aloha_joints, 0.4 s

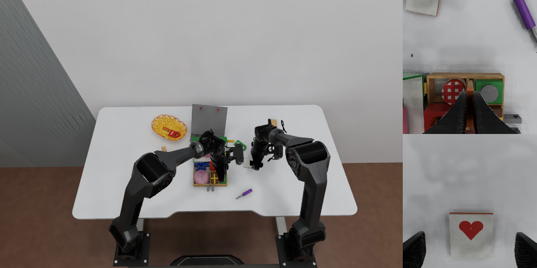R joints 18 113 -68 1 46 117, 342 -195 43, 0 0 -100, -98 18 0, 70. L joints -47 117 -84 -11 49 47, 277 -52 87, 2 -27 -96, -100 -1 -2, 5. Camera -156 42 1027, 54 0 -84, 1 -100 0
[-0.828, 2.042, -1.466, -0.193, 0.851, 0.824, 0.05, 0.316, 1.980, -1.193, 0.023, 0.807, 2.036, 0.70]

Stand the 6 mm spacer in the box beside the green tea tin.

[-0.826, 2.047, -1.463, -0.205, 0.850, 0.835, 0.00, 0.316, 1.980, -1.193, 0.023, 0.807, 2.036, 0.70]
